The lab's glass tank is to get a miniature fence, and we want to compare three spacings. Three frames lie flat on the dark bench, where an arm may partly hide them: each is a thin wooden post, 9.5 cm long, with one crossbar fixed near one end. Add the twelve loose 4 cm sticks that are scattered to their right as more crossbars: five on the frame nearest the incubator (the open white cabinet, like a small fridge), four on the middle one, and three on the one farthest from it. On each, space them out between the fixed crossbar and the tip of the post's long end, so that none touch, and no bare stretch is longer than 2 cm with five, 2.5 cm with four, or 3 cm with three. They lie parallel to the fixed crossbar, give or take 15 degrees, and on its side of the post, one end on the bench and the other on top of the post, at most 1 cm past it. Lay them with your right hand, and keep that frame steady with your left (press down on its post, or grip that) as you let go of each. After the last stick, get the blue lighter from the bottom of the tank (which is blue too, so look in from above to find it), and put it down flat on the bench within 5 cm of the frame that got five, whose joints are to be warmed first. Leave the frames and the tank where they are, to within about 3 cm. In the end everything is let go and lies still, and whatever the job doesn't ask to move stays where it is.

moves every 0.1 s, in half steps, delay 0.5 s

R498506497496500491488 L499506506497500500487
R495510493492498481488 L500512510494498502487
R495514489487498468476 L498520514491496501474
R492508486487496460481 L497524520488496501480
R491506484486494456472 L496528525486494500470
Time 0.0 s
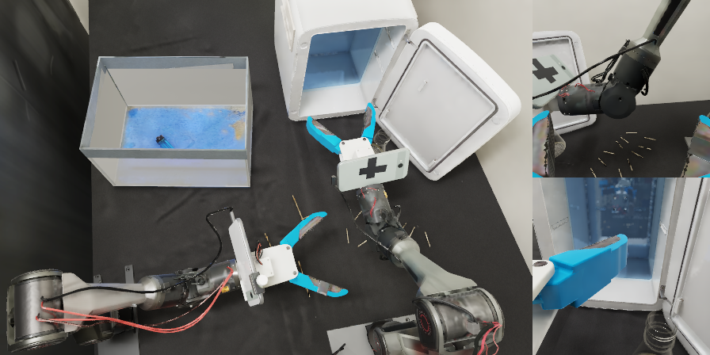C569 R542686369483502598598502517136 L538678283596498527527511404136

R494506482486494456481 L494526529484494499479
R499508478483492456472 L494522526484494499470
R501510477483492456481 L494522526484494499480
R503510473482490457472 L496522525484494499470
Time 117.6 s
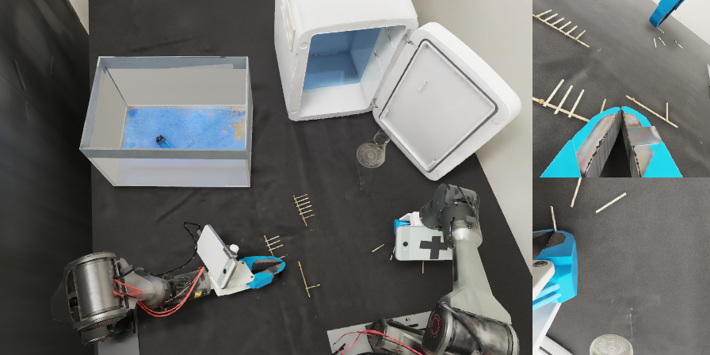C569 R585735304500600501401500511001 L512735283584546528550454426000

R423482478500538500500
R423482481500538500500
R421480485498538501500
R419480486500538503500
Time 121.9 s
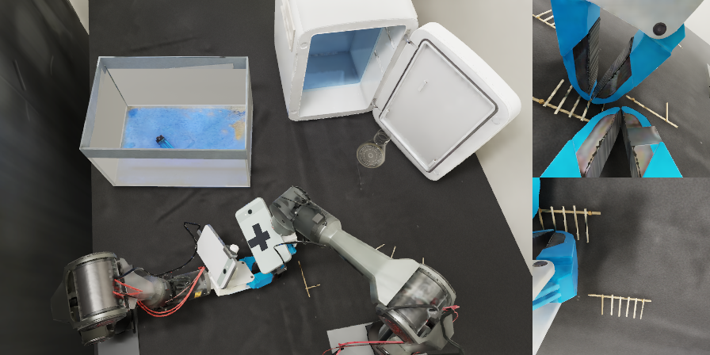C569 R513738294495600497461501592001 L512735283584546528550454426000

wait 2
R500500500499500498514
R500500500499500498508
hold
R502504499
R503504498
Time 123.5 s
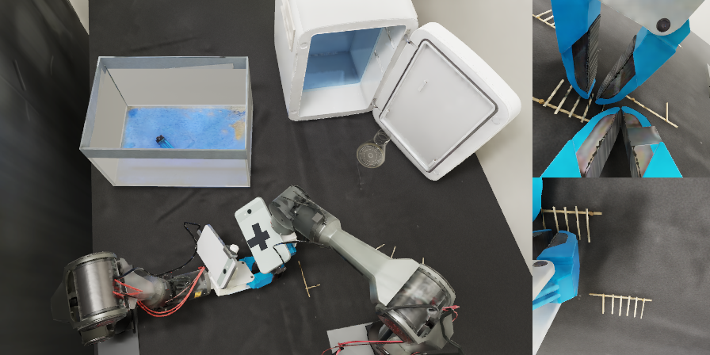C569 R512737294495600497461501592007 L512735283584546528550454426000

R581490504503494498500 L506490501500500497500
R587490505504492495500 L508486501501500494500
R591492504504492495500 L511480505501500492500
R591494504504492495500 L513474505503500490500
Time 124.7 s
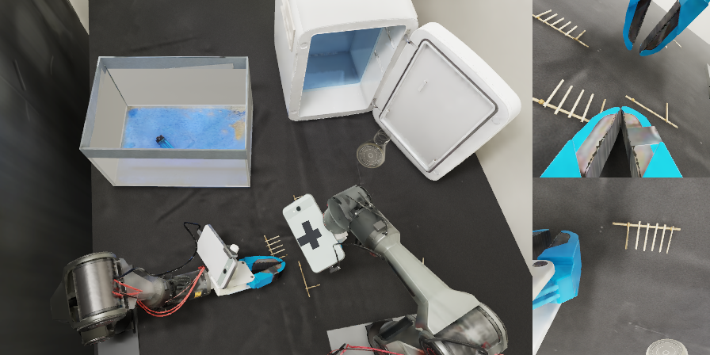C569 R542731296496600502460497591012 L512735283584546528550454426000

R590508502500492493500 L570422457512512479500
R588510504498490494500 L575430454512514479500
R583510503499490496500 L574436455512512479500
R560508502500492497500 L560446470509508481500
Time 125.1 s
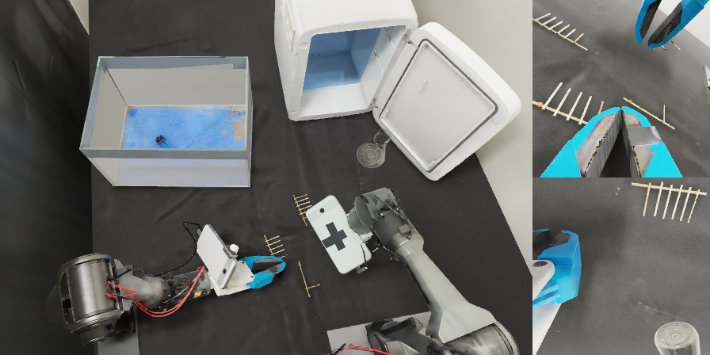C569 R557732297498600502456497590012 L513733281585546526548455425000

R550510501499494498500 L551456476507506483500
R543510502499494498500 L549460480507506483500
R540510504499494498500 L549460480507506483500
R535510505 L548454481508504480500
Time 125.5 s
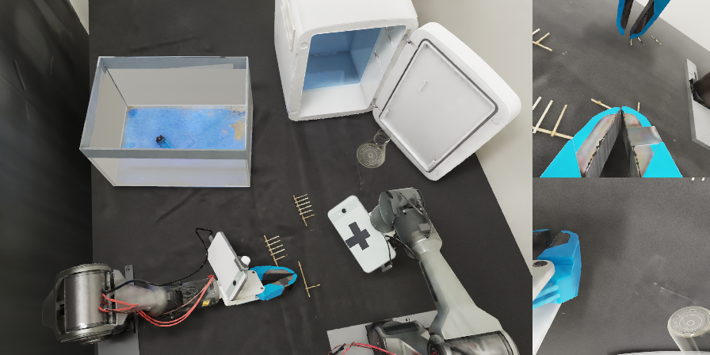C569 R568733297500600501454499589012 L521730273587543521541456420000

R525508504 L542444490507502478500
R518510504 L540444494507502478500
R512512506 L539444497505502479500
R509514506 L540444494505502479500
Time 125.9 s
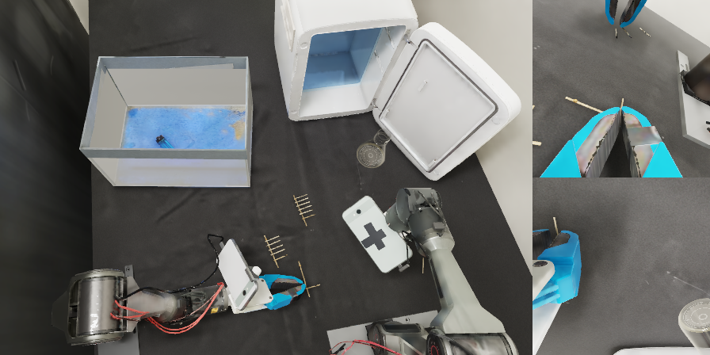C569 R575733297500600500452500588012 L524733268587545518538458418000

R509516506 L540446491507502478500
R509516506 L540448491507504478500
R509514506 L538446495505502479500
R509510506 L533444498505500479500
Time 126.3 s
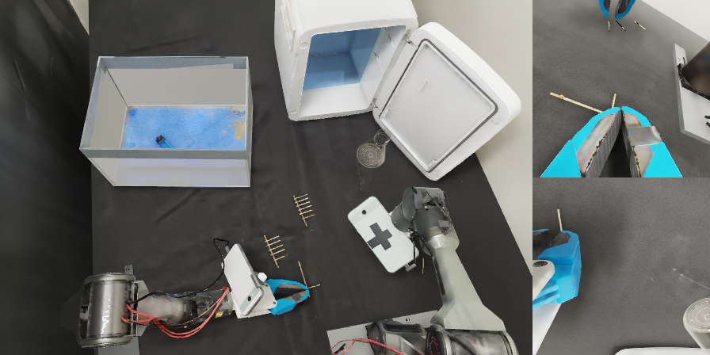C569 R577734296500600498451502587012 L527735266588545517537459417000

R509508506 L530446498503500480500
R510506503 L529446499503500480500
R508506504 L527444500503500480500
R507504503 L526446501503500480500
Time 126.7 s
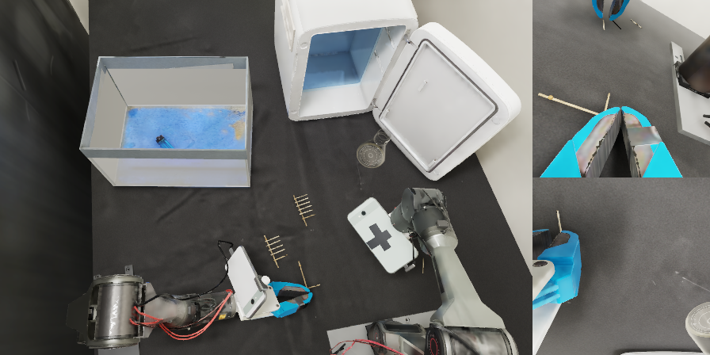C569 R577736297500600499451501587012 L528735265588544516535460416000

R504502502 L526446501503500480500
R504502502 L524450503503500483500
L517462503502500489500
L508476501503500493500
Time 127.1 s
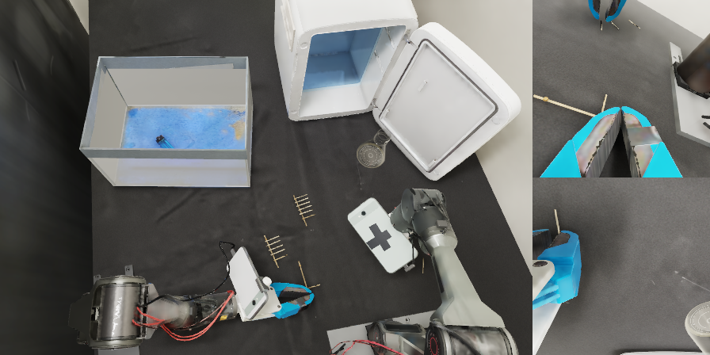C569 R578736296501600499450501587012 L529735264589543516535460415000

L504484502
L503488500
L501492502
hold
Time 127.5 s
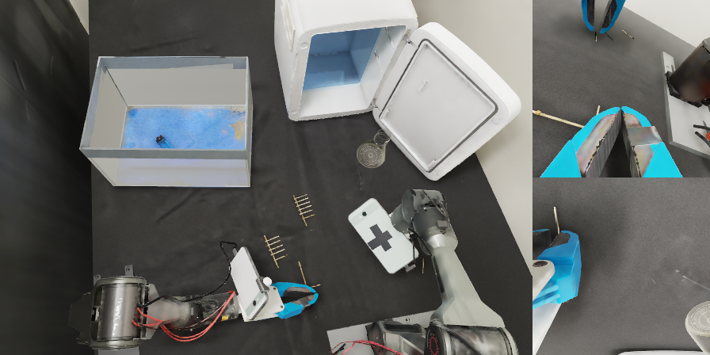C569 R578737297501600500450501587012 L532731264591538516532459415000

hold
hold
hold
hold
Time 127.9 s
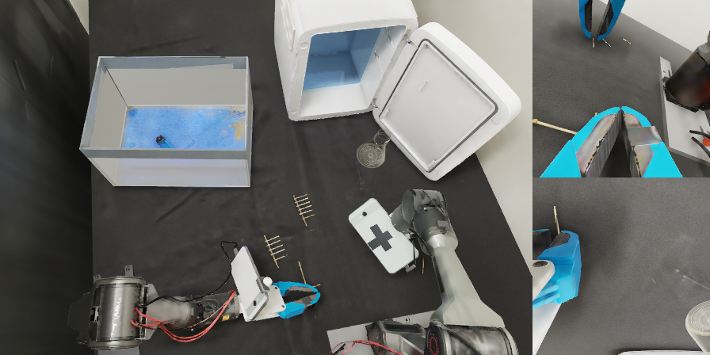C569 R578737297501600500450501587012 L532729264592536517532459415000

R498506501
R498512501
R498516501
R500516503
R500510503
R500508503
R500508503
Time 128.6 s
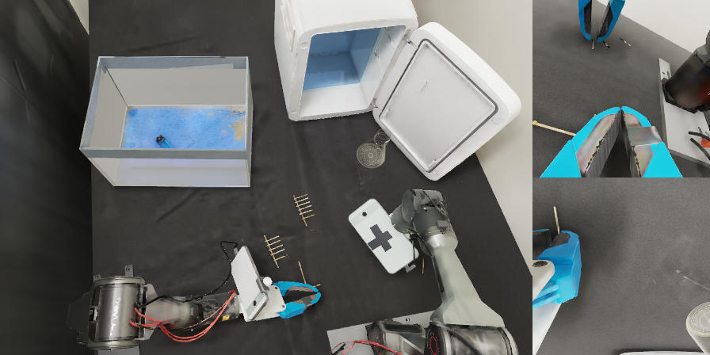C569 R578738297501600499450501587012 L532729264592536517532459415000

R500508503
R500508503
R500508503
R500508503
R500508503
R500508503
R500508503
R500508503
R500508503
R500508503
R500508503500500500487
R500508503500500500487
R498506501
R499506498
R499506498
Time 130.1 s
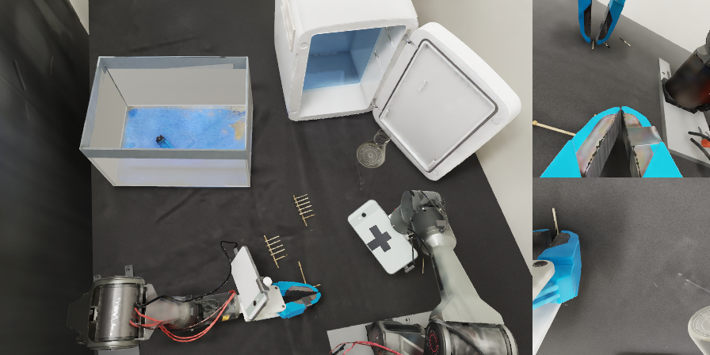C569 R578739297501600499450501587007 L532729264592536517532459415000

R499506498
R499492498
R499480498
R479476491498504501500 L498508501
R461472486500506500500 L497514502500500503500
R438468478501512502500 L497518502
R426464472503516505500 L494526499499500506500
R419468465503518505500 L494528499497500507500
R416474457503518508500 L494528499499500506500
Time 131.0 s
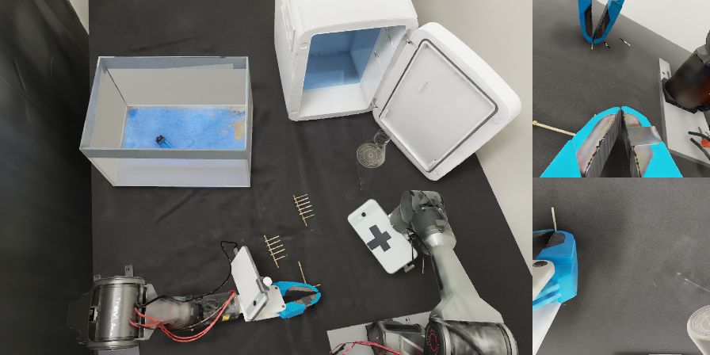C569 R577739297501600499450501587001 L532729264592536517532459415000

R412480455501518509500 L494528499497500507500
R413482454499518508500 L494528499497500507500
R413486454496518508500 L494524499
R416488454494518509500 L494526499499500506500
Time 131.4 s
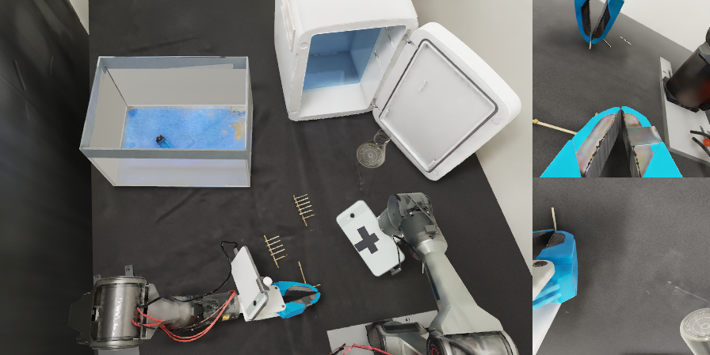C569 R568735295501600501455500589001 L532730264592537517532459415000

R440488464495514506500 L494524499
R446490469495512503500 L494520499
R450492471495512503500 L496516501
R450494474494512502500 L497514500
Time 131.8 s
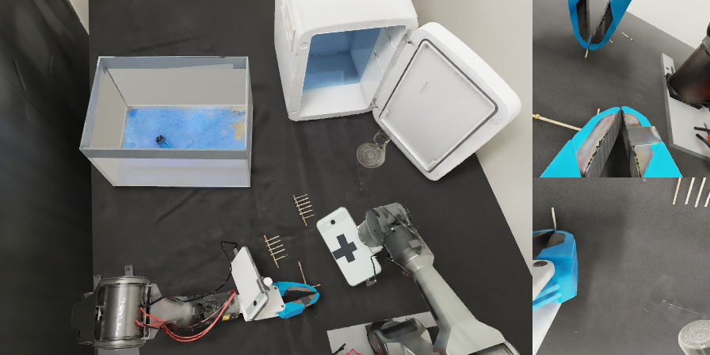C569 R555735289498600502462498592001 L532732264591538517533459415000

R457492481495510503500 L497514500
R460490489498508504500 L497514500
R464488491501508504500 L497512500
R465488493501506504500 L497510500
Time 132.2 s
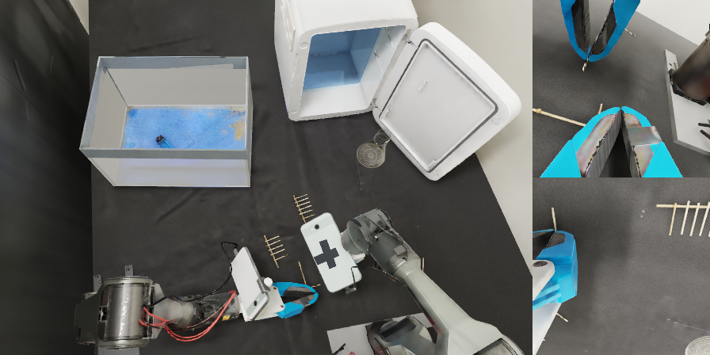C569 R546735284497600500468499595001 L531734264590539516533460415000

R467490494501506504500 L497508500
R468490496501506504500 L497508500498500504500
R468490496502506506500 L496508498
R468488496502506506500 L496508498
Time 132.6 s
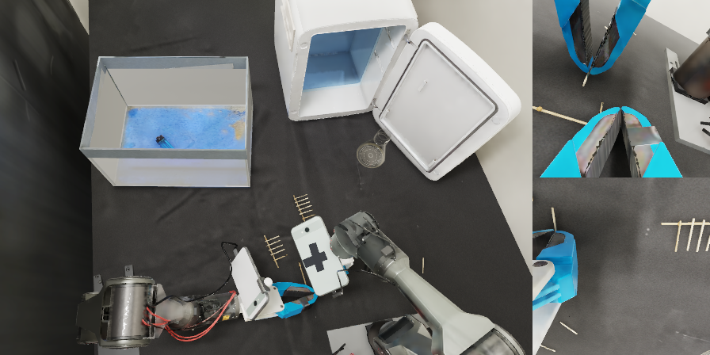C569 R542736281498600497471502596001 L531735264590540517533460415000

R474488499502504506500 L496508498
R482488498 L496508498
R484486499 L497508500
R486486498 L497506500
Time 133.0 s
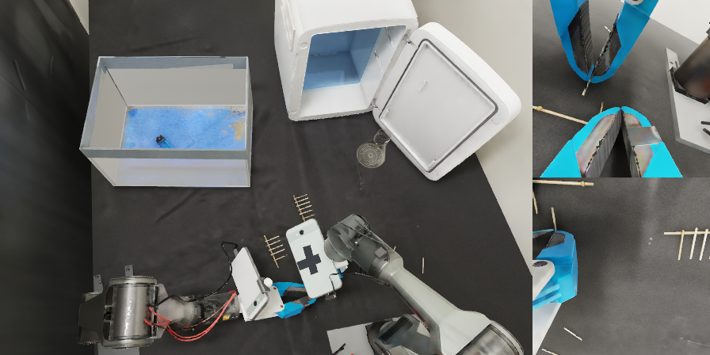C569 R539737279498600496473503596001 L531735264590539516533460414000

R486488498 L497506500
R487488499 L497506500
R488488501 L497506500
R491490501 L497506500
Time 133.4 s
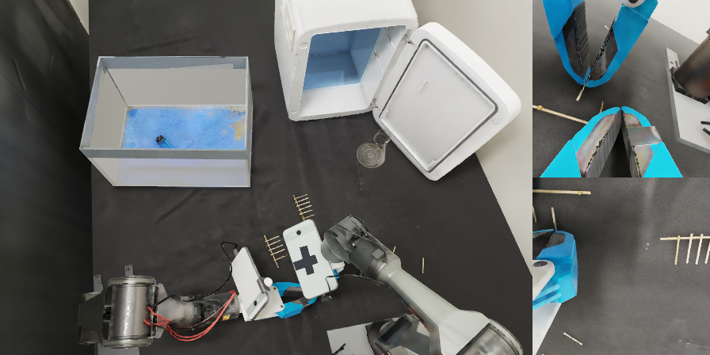C569 R538737279497600497474502597001 L531735264590540516533460415000

R497492500 L497504500
R500496497 L497504500
R502498496 L497504500
R502498496 L497504500
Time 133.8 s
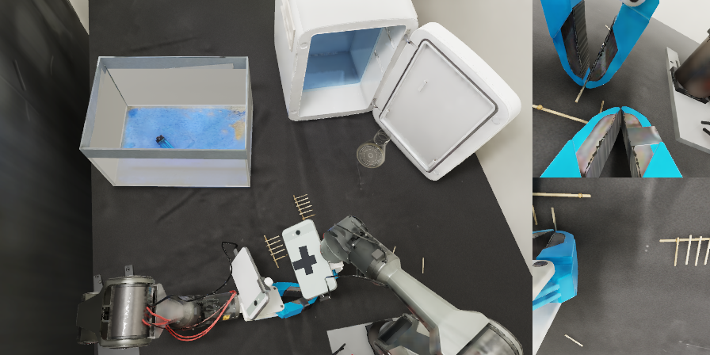C569 R536736280495600498475501597001 L531735264590540516533460415000

R502500496 L497504500
L498504501
hold
hold
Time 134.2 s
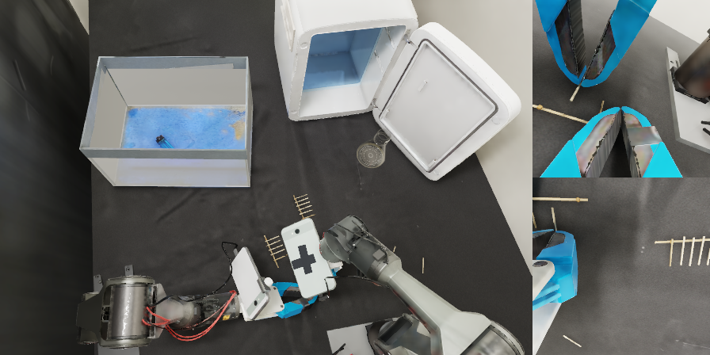C569 R535735280494600498475500597001 L531735264590540516533460415000

hold
R493502507
R485502513499498498500
R481504518
R483506517496498498500
R486506515
R488506514
R491506509499498498500
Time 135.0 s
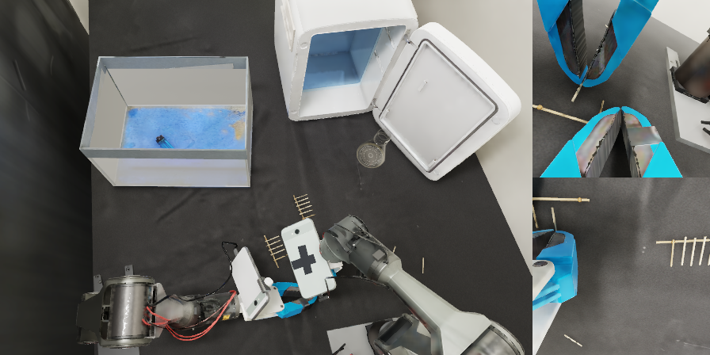C569 R535735280494600498475500597001 L531735264590540516533460415000

R495510503498496497500
R498512501495498496500
R501514502495498496500
R501512502
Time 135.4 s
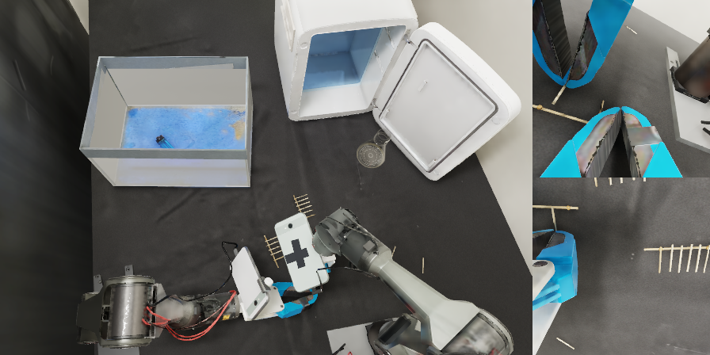C569 R532735283495600497474501597001 L531735264590540516533460415000

R500508500
R501506502
R501506502
R501506502
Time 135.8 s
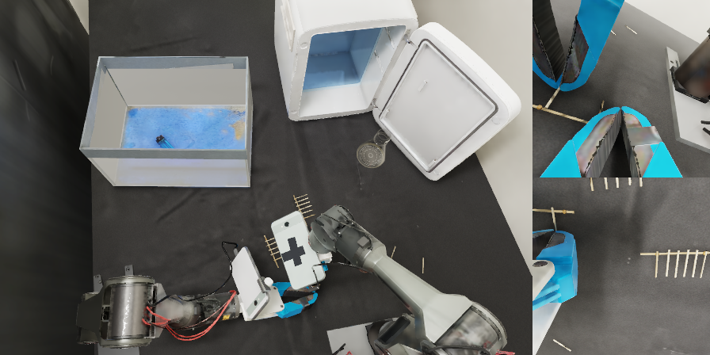C569 R531736284496600496474503596001 L531735264590540516533460415000

R500504503
R500504503
hold
hold
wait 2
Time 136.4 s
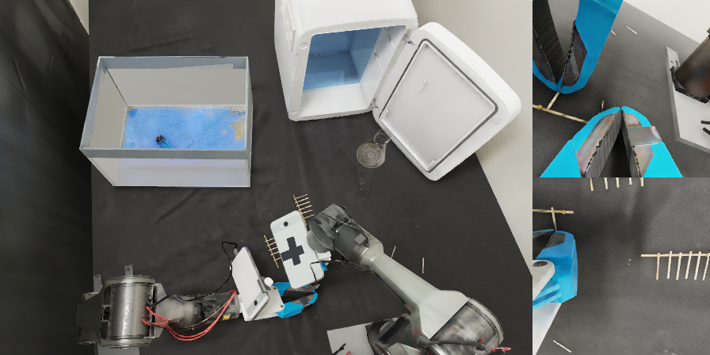C569 R531737283497600495474504596001 L531735264590540516533460415000

R498500501500500500514
R498500501500500500508
hold
hold
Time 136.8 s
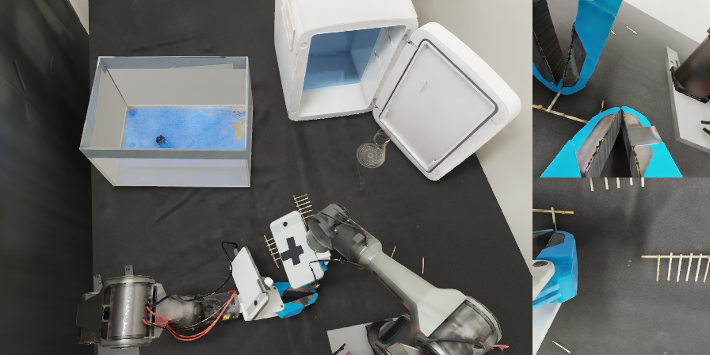C569 R531737283497600494473505596001 L531735264590540516533460415000

hold
hold
hold
R500494503503502500500
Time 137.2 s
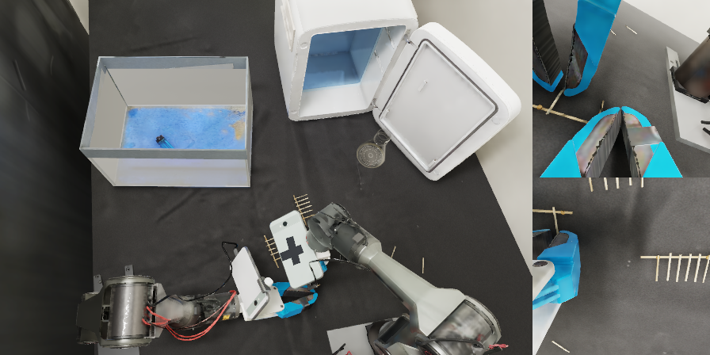C569 R531737283497600494473505596007 L531735264590540516533460415000

R496490505504502502500
R507482507506506505500
R521476509510512507500
R543476512509500506507
R559484510507488503507
R573488510507472500500
R585490506508462497500
R592492506508458494500
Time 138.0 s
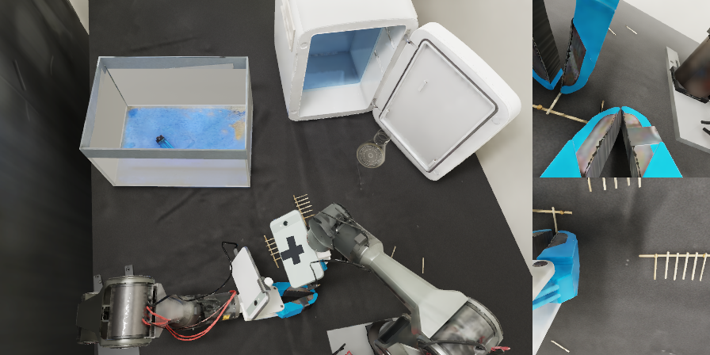C569 R531735285495600497475501597007 L531735264590540516533460415000

R596492508509456491500
R599496508507456490500
R599498508506456488500
R599502508502456486500
